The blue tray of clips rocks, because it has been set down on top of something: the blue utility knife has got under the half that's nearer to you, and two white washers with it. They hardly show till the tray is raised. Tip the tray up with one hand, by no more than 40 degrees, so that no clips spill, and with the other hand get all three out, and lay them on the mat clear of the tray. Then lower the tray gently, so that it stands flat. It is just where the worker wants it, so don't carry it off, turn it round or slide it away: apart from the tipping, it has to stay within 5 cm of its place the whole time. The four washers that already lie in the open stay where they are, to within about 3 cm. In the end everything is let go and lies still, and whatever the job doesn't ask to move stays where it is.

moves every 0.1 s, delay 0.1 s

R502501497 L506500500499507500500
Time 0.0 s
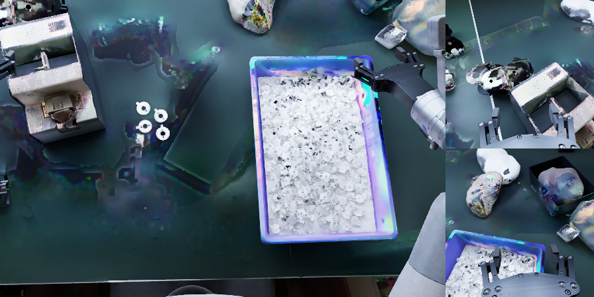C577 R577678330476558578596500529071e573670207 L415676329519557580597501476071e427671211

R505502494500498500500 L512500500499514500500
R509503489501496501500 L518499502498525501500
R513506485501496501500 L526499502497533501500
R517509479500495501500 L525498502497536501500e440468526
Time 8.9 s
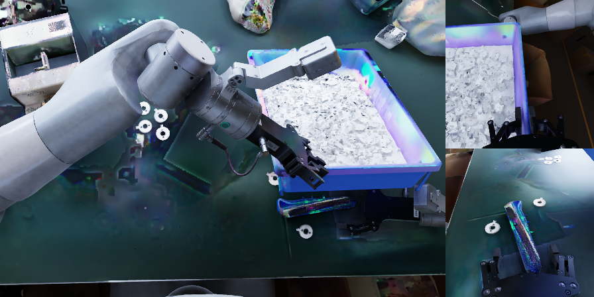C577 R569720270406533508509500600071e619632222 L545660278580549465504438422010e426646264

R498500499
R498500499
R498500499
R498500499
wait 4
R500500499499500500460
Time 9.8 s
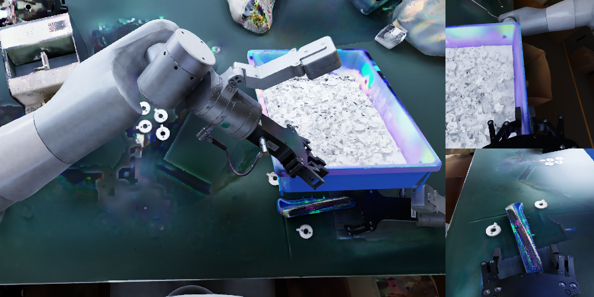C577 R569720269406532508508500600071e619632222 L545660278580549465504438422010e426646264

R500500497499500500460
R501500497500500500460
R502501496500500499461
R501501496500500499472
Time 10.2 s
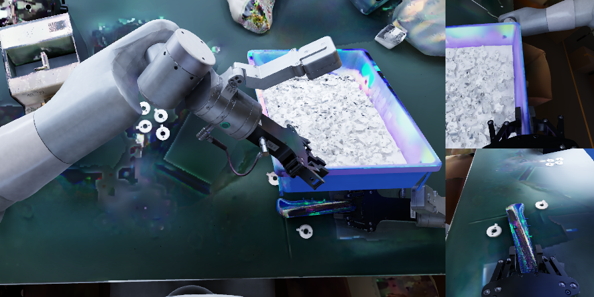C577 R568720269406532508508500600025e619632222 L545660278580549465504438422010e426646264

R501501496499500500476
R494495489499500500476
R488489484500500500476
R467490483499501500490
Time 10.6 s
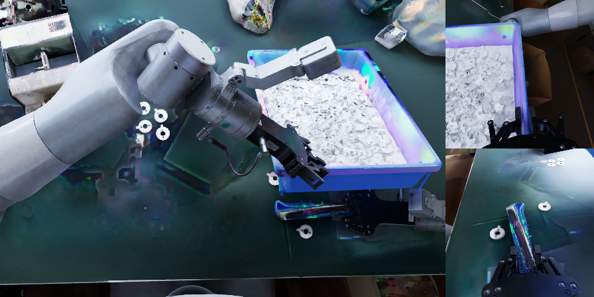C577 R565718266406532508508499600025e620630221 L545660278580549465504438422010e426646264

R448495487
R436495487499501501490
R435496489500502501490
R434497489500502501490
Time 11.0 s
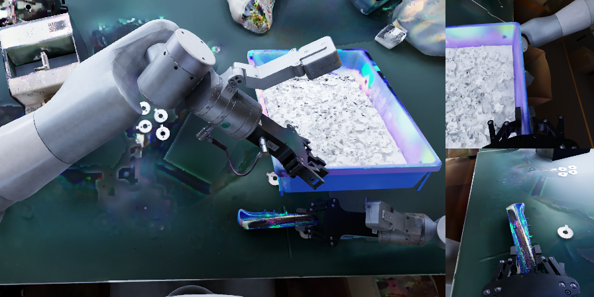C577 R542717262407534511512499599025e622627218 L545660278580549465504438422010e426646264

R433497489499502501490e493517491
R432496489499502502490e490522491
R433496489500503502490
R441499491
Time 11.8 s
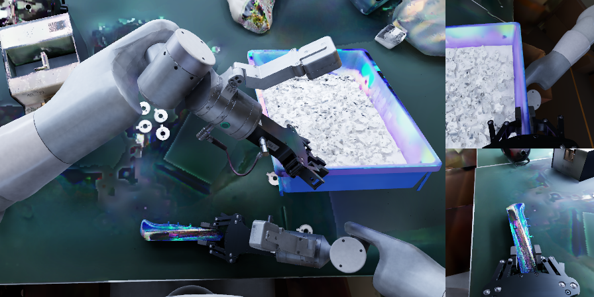C577 R501719256407533515516500599025e614642215 L545660278580549465504438422010e426646264

R498502500
hold
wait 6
R500500501500500500526
R500499501500500500526
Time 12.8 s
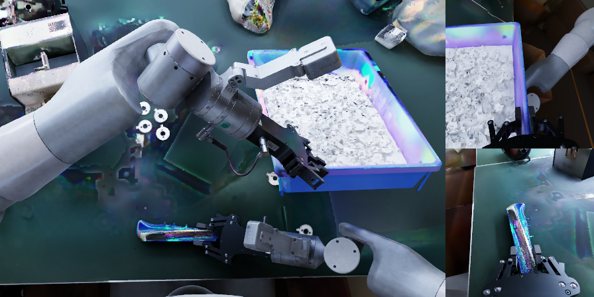C577 R501719256407533515516500599027e614642215 L545660278580549465504438422010e426646264

R510495499500500500522
R520491497500500500506
R536492496500505499500
R547494496499510498500
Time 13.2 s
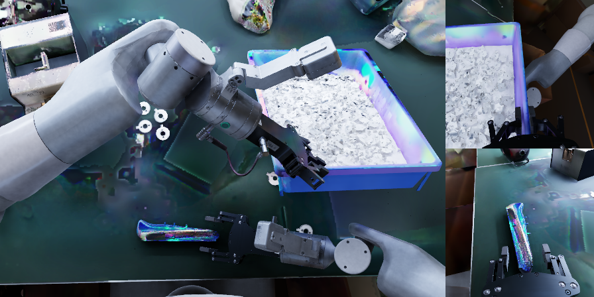C577 R508716256407532518519499598050e617637214 L545660278580549465504438422010e426646264

R557501496498517497500
R561505498497522496500
R562508495496523496500
R561507495497522497500
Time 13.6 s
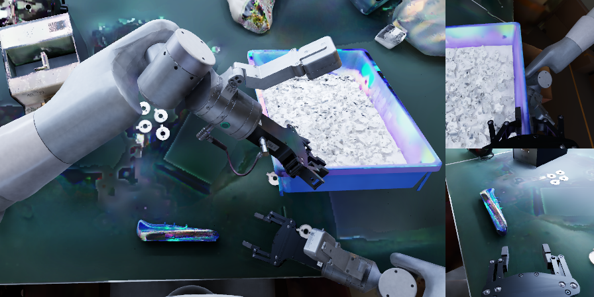C577 R532716258418536544547500588050e623625210 L545660278580549465504438422010e426646264

R555508495497519497500
R547508495496517497500
R533505496497512498500
R521504495498507498500
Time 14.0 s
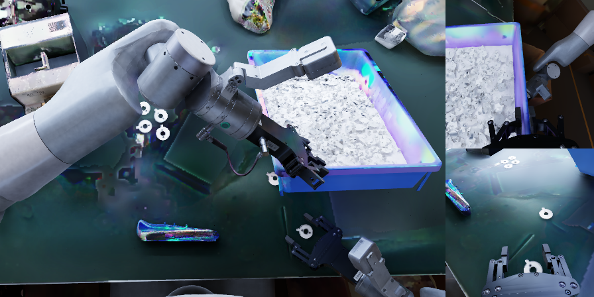C577 R551718258432540562567500574050e625619208 L545660278580549465504438422010e426646264

R510503497499504499500e500498494
R503502497e500500494
R500502496
R500502497
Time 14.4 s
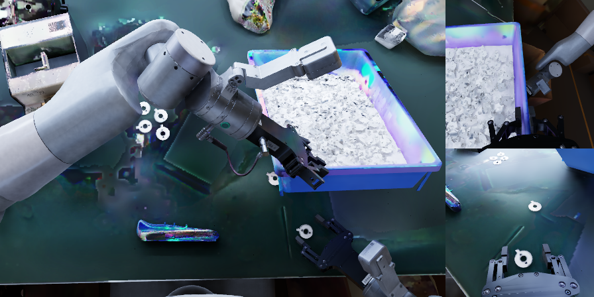C577 R554718258435540564570500571050e625618207 L545660278580549465504438422010e426646264

hold
hold
R499505499500500500494
R498510500500500500494
R498508500500500500489
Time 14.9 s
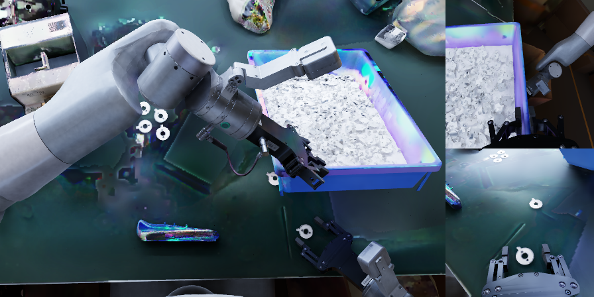C577 R553721257435541564570500571045e625619206 L545660278580549465504438422010e426646264

R499504502500500500489
R501503500500499499489
R501503499500499499489
R500503498499500499489
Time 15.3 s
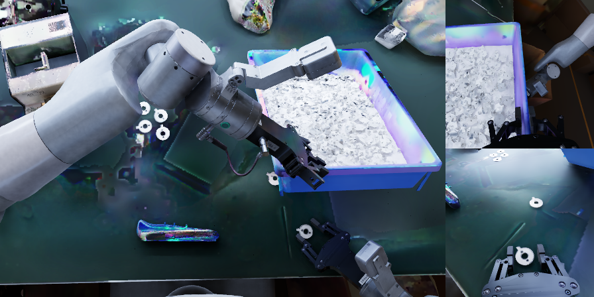C577 R553721258435540564570500572031e624620206 L545660278580549465504438422010e426646264

R500503498499500500489
R492495496499499500489
R485487494499499499489
R464488504500498500494
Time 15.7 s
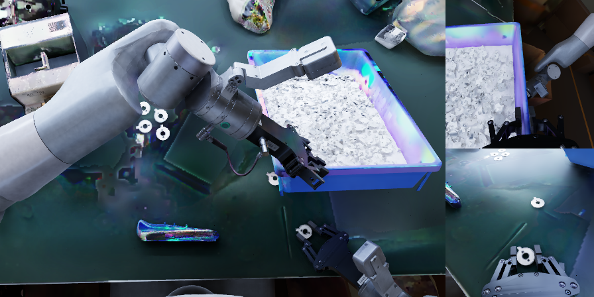C577 R551719257435541563570500572025e624621206 L545660278580549465504438422010e426646264

R448495514500497501494
R438494523501497502494
R437493525502497502504
R443494524502498503500
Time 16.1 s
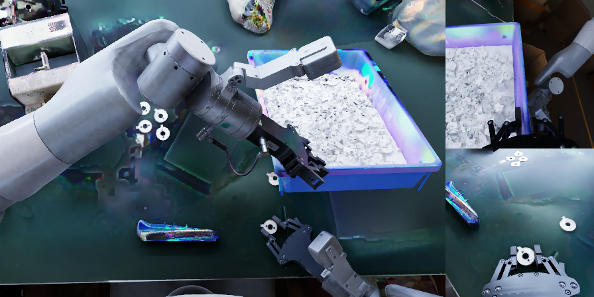C577 R529720262432543559566500575025e621628205 L545660278580549465504438422010e426646264

R450495521502499503500
R466500515e484527494
R478503509e487520494
R492505504
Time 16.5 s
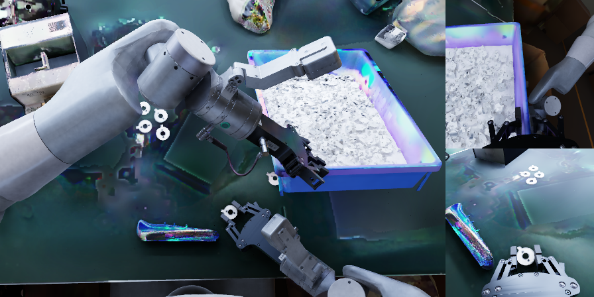C577 R514720267431541559565500576025e616639204 L545660278580549465504438422010e426646264

R497501501
R499499502
R499499502
hold
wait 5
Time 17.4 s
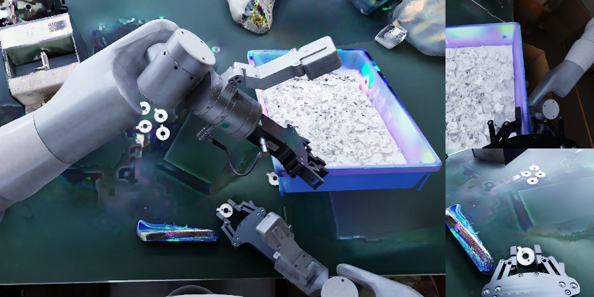C577 R514721268431541559565500576025e614641203 L545660278580549465504438422010e426646264

R502499500500500500520
R503498501500499500520
R508493500500502500514
R512486501501505500500
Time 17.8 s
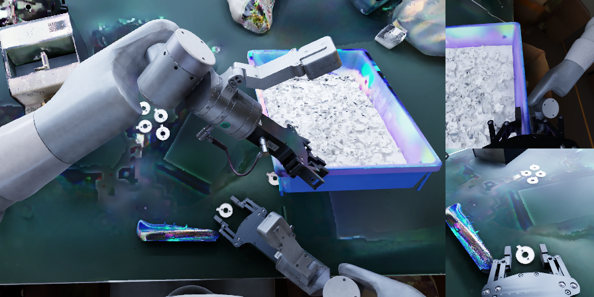C577 R515720269431540560566500575044e615640203 L545660278580549465504438422010e426646264

R523492508501513501500
R532499517501520501500
R535505520500522501500
R535504521501522501500
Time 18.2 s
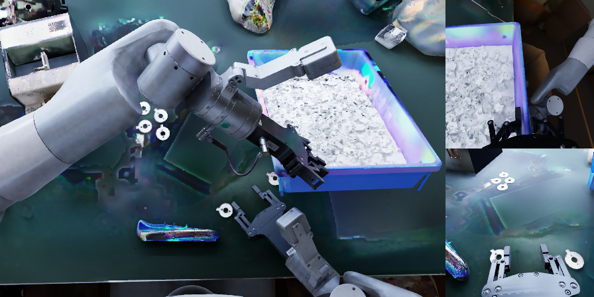C577 R527718275448538576582499557044e615638201 L545660278580549465504438422010e426646264

R531504518501520501500
R526503515501517501500
R518503510500512501500
R511502507500508501500e494505491
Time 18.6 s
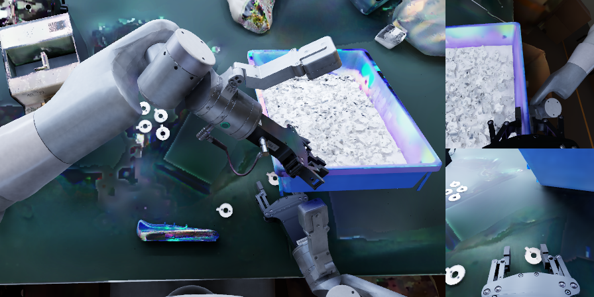C577 R538719283467536587594500535044e613641198 L545660278580549465504438422010e426646264

R506501503500504500500e496503492
R502502499
R500501498
R500501498
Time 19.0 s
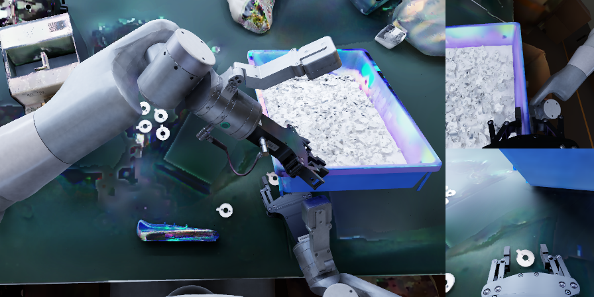C577 R539719284470536588595500532044e611643196 L545660278580549465504438422010e426646264

R501501499
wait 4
R500505500500500500495
R500510501500500500495
R499507502500500501490
R499503501500500500490
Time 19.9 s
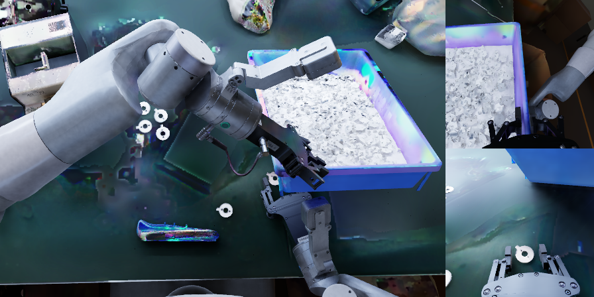C577 R539721284470535589595500532038e611643196 L545660278580549465504438422010e426646264

R499503499500499500490
R499503498500499500490
R499503498499500499490
R499503498499500499490
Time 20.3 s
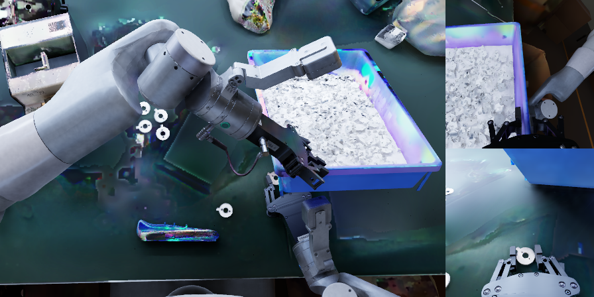C577 R539721284471535589595500531025e610644196 L545660278580549465504438422010e426646264

R491495495499499500490
R485488491499498500495
R464489495500497501495
R448495502500496501495
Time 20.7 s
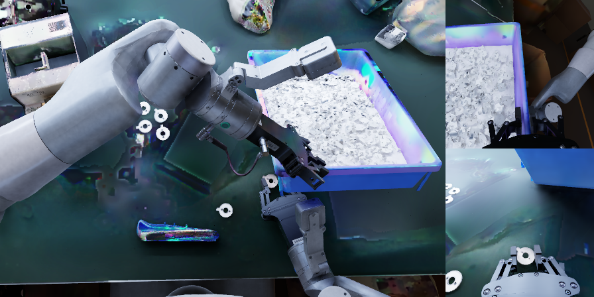C577 R533719282469537588594499534025e608646195 L545660278580549465504438422010e426646264

R444497507501496502505
R451497509502496502500
R468503506e477519496
R480505504e481514495
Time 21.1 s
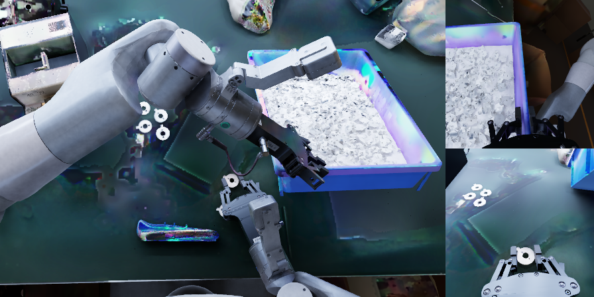C577 R514719283463536586592500539025e601654195 L545660278580549465504438422010e426646264

R493505501
R497501500
hold
hold
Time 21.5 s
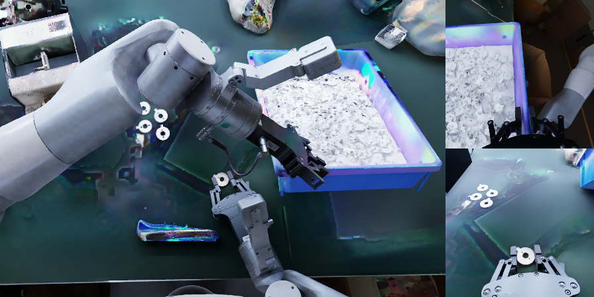C577 R512721283464536586592500539025e597656194 L545660278580549465504438422010e426646264

R499499501500500500520
R499498501500500500520
R505492494500500500514 Le492489506
R510486487 Le490485508
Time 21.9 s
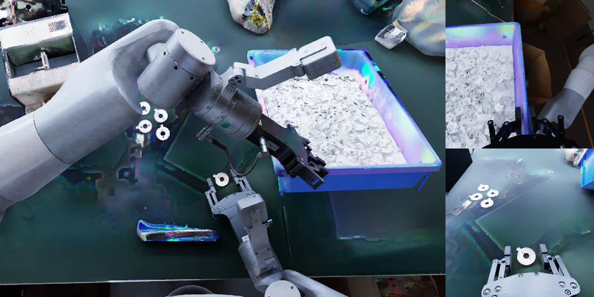C577 R512720283464536586592500539044e599654193 L545660277580549464503438422010e426645265

R525489471499498499500 L498502501
R538494460499497499500 L499504499502499500491
R547499453498497498500 L499507495503499500491
R547499451497497498500 L500510493504500500491e486485506
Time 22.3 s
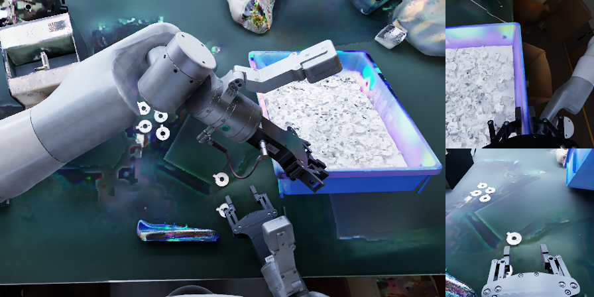C577 R525716270462536585591500541044e609643191 L545661276580550466503440420010e423643266

R546499451497497498500 L500514489505500500491e484483506
R546499451498496498500e522457499 L498517488507500501491
R547500451498496498500e518460502 L499520485508499501491
R547501449496497498500 L499523483508499501491
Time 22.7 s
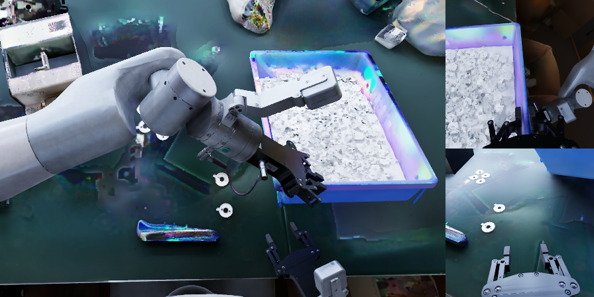C577 R544714252459537583590500545044e619627192 L546667271580553471503449414010e419641265

R541501455497497498500 L499527481508500500491e489500495
R535500461497497499500 L499529481509500500491e490501494
R525501472498498499500 L498532481510499501491
R517501481 L498533481510499501491
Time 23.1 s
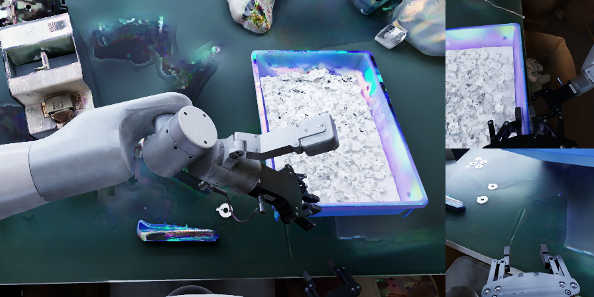C577 R558713237456540581588500547044e623618194 L546677264579557480503463407010e417644261

R508501490 L498534482510499501491
R503501496 L498535483509499501491
L497535484509500501491
L497535485509500501491
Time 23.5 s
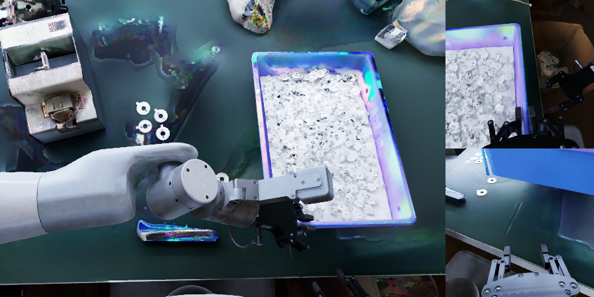C577 R560714235456540580588500548044e623617194 L547690258579561490504479402010e416649257

L497534487508499501491e498510488
L497532489507499501491e498510488
L497529491506499500491
L497527493506500500491
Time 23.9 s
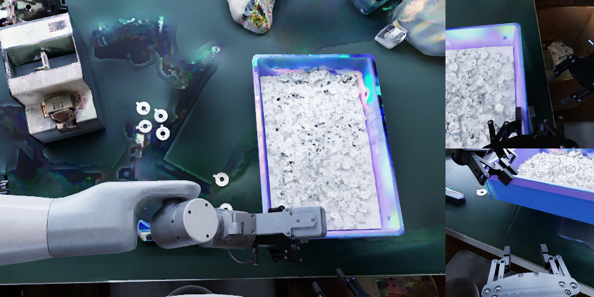C577 R560714235456540580588500548044e623617194 L547701255579562498504493400010e416652253

L497522494504500501491
L497518496503499501491
L497513497
L496510498501499500491
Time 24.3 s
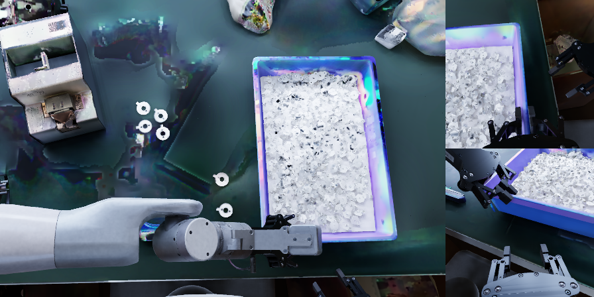C577 R560714235456540580588500548044e623617194 L547708253578562502504499400010e417654251

L496507499
L496504499
L497503499
L497503499
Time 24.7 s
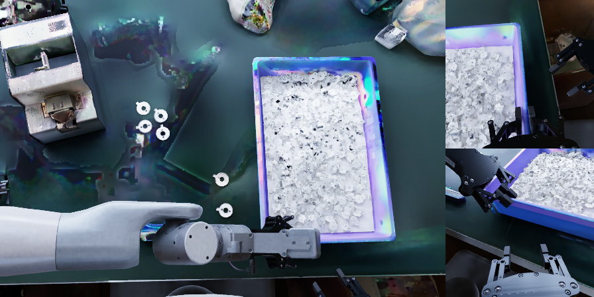C577 R560714235456540580588500548044e623617194 L547709253578562503504500400010e417654251

L497503499
L496503499
L496503499
L498502499
hold
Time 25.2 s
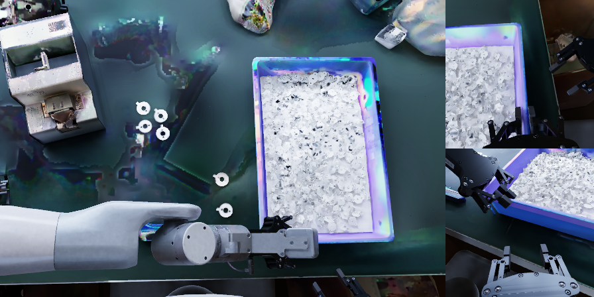C577 R560714235456540580588500548044e623617194 L546709253578562503504499400010e417654251

hold
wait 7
L499500500500500500533
L499499500500500500533
L498489501500500500527
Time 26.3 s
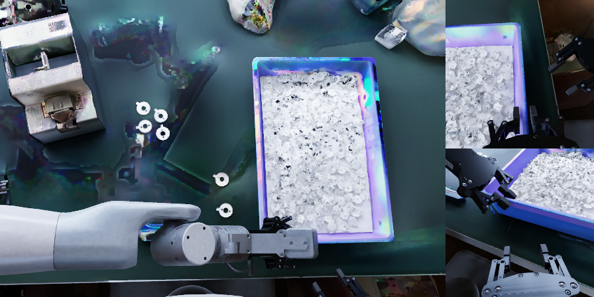C577 R560714235456540580588500548044e623617194 L546709253578562503504499400034e416653252

L497480502500500500509
L491471502
L485468500
L487474501
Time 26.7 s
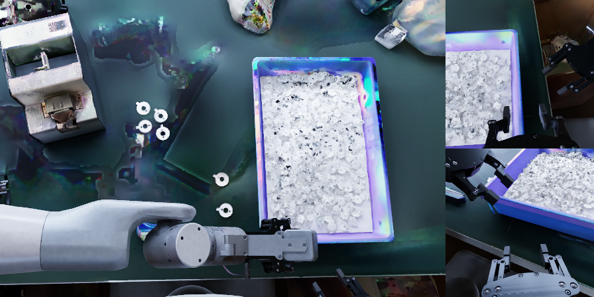C577 R560714235456540580588500548044e623617194 L542699251578563501504498400042e413651252

L491482502
L495491503e494500495
L498497504e498502496
L500500502
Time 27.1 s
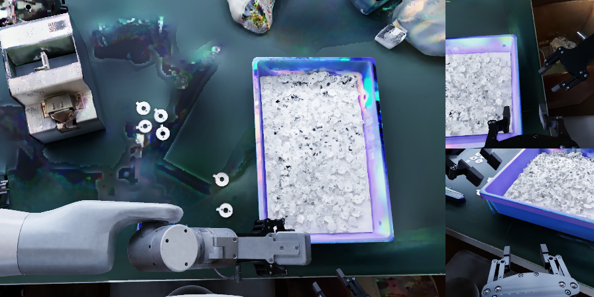C577 R560714235456540580588500548044e623617194 L540695251578562502504498400042e409649251

L501500503
L501499503
L501499503
hold
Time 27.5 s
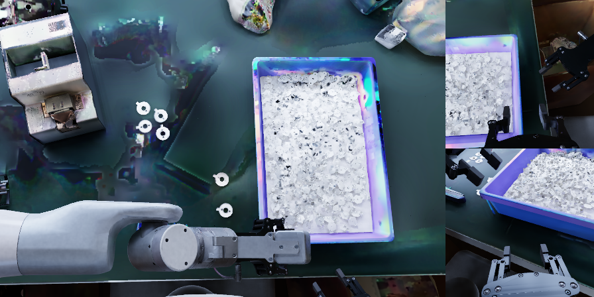C577 R560714235456540580588500548044e623617194 L540695251578562502504498400042e409650251

hold
hold
hold
hold
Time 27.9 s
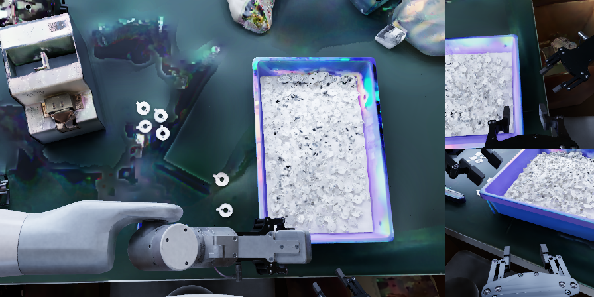C577 R560714235456540580588500548044e623617194 L540695251578562502504499400042e409650251

hold
hold
hold
hold
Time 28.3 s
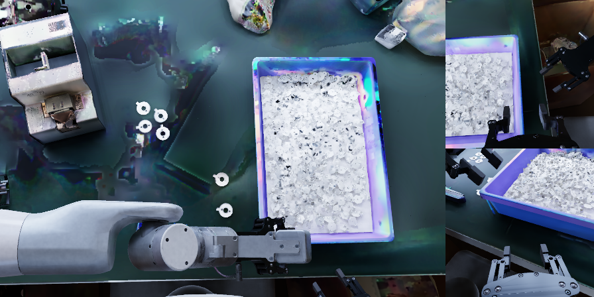C577 R560714235456540580588500548044e623617194 L540695251578562503504499400042e409650251

hold
hold
hold
hold
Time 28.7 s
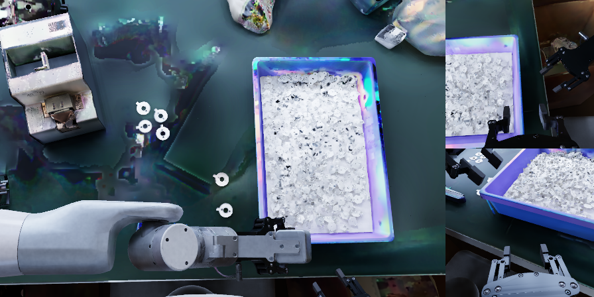C577 R560714235456540580588500548044e623617194 L540695252578562503504499400042e409650251

done
